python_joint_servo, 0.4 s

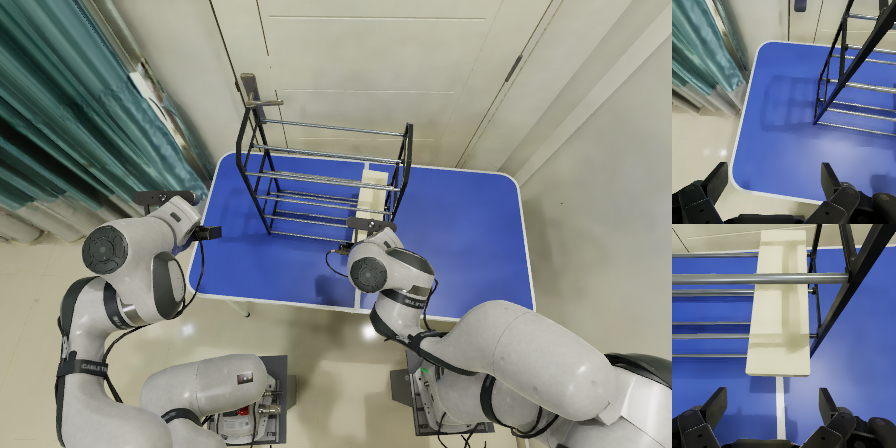R joints 30 -29 13 -163 -33 149 79, 345 -73 228, 48 -9 -87, -20 -98 0, 89. L joints 8 -63 3 -163 -2 128 12, 351 356 380, 47 -1 -88, -2 -100 -1, 89. Camera 8 33 1164, 40 -2 -91, -5 -100 1
right.servo_j([0.523, -0.502, 0.221, -2.847, -0.584, 2.597, 1.387])
right.gripper.move(0.089)
left.servo_j([0.136, -1.091, 0.056, -2.851, -0.040, 2.233, 0.203])
left.gripper.move(0.089)

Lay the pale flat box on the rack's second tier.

right.servo_j([0.574, -0.561, 0.180, -2.871, -0.523, 2.551, 1.320])
